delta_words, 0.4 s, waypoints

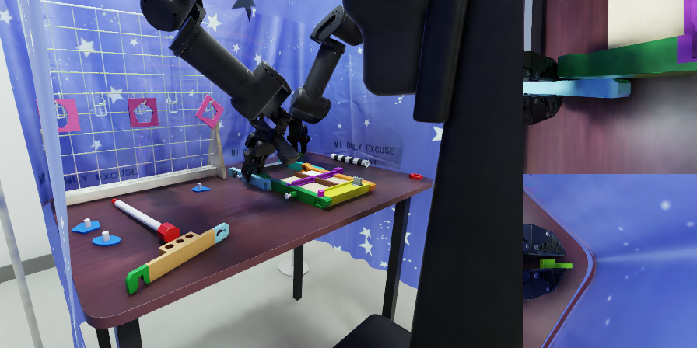R 175 261 1298, 16 70 70, 97 0 -23, 17. L -38 260 894, -29 86 41, -79 3 -61, 16. Camera 281, 0 27 96, 100 1 0

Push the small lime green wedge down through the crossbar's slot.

R left 6 up 30 near 18 tipnear 6 cw 2 tipleft 8 close 17 L right 0 tipaway 0 close 16
